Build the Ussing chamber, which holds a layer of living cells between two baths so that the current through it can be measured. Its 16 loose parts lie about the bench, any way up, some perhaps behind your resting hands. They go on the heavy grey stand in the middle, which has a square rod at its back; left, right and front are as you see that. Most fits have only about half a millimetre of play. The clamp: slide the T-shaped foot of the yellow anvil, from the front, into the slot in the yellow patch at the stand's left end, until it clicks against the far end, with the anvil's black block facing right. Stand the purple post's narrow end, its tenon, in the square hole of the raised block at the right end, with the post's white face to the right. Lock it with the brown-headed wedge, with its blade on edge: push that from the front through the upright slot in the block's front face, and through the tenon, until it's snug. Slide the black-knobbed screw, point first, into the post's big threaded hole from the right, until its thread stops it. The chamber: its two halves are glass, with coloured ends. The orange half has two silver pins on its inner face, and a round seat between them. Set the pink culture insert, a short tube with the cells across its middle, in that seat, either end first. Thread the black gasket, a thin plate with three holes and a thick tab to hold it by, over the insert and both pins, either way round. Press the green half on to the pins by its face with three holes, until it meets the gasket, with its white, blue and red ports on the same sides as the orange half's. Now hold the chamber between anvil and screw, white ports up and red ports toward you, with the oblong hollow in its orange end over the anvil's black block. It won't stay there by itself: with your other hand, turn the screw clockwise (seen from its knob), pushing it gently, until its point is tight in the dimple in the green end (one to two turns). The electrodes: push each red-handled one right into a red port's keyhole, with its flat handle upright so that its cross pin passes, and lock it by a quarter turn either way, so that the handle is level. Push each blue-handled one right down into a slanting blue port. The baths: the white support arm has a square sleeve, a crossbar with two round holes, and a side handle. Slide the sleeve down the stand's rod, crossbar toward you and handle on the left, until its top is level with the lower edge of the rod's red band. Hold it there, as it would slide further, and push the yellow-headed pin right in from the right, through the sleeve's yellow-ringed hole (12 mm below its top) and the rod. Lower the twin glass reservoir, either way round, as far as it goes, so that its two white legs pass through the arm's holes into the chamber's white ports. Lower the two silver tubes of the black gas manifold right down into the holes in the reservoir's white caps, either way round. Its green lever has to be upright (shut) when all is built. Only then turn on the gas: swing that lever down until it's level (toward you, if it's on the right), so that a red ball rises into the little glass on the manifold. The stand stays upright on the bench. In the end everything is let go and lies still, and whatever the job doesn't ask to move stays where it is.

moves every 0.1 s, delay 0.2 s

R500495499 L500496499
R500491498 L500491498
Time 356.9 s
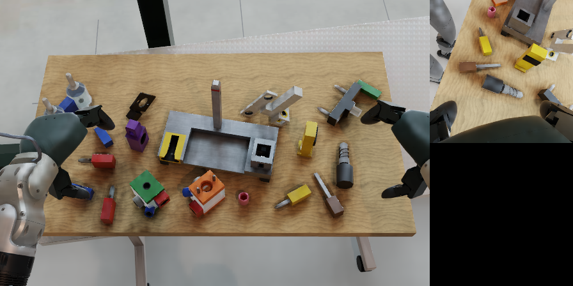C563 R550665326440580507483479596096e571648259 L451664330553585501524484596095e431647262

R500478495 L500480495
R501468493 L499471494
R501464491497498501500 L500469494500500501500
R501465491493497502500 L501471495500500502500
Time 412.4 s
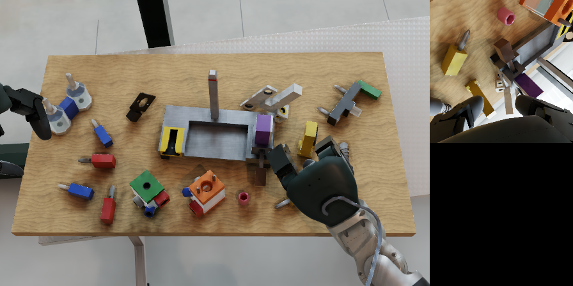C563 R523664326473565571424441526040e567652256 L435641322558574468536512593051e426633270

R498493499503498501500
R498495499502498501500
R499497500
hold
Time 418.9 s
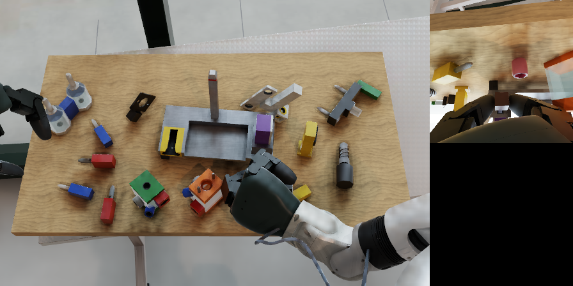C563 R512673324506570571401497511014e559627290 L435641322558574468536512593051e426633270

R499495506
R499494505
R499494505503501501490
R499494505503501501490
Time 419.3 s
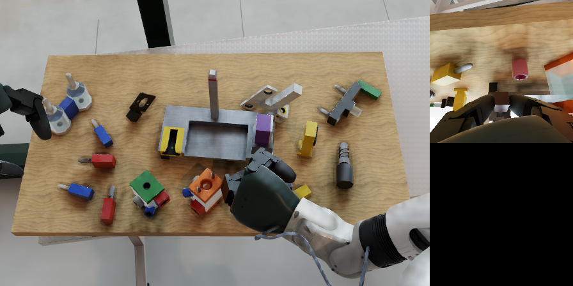C563 R512674324506572569401498511014e559627290 L435641322558574468536512593051e426633270

R499494505503501501490
R499494505503501501490
R499494505503501501490
R499494505503501501490
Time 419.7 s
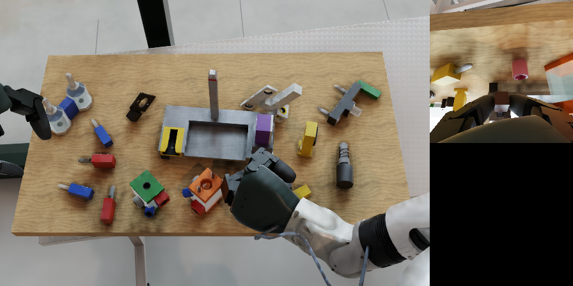C563 R512674325506572569401498511014e559627290 L435641322558574468536512593051e426633270

R499494505503501501490
R499494505503501501490
R499494505503500501490
R499494505503500502490
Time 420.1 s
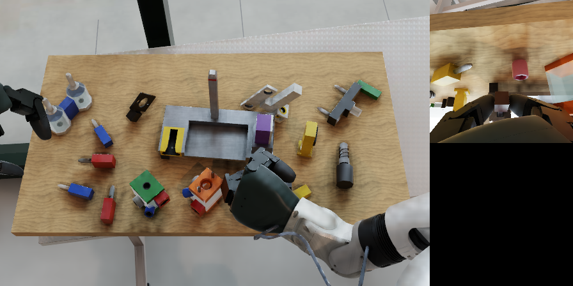C563 R512674325507572569401498512014e559627290 L435641322558574468536512593051e426633270

R499494504
R499494503
R499494503
R499495503
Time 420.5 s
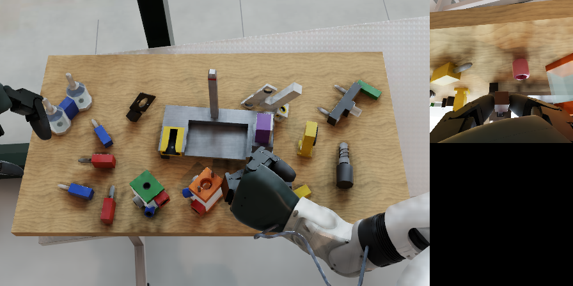C563 R513674325507572570401498512014e559627290 L435641322558574468536512593051e426633270

R499495502
R499496502
R499497501
R499497501
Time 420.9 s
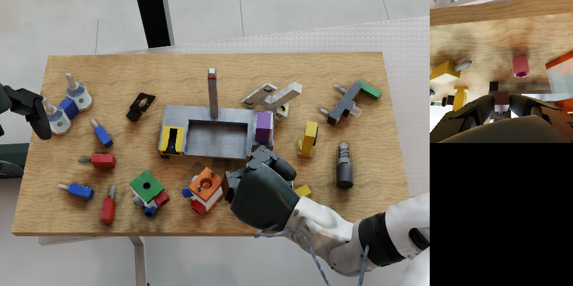C563 R513673325507571570401497512014e559627290 L435641322558574468536512593051e426633270

R499498501
hold
hold
hold
